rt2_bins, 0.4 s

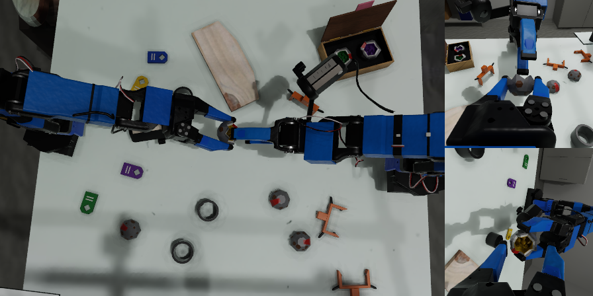R -3 -30 156, -1 87 -50, -11 50 86, 46. L 3 11 147, 3 -94 -35, -100 -4 1, 36. Camera -118 1 722, 16 2 -99, 12 -99 0

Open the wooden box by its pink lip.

0 131 134 126 129 127 129 155 128 128 128 128 128 128 255
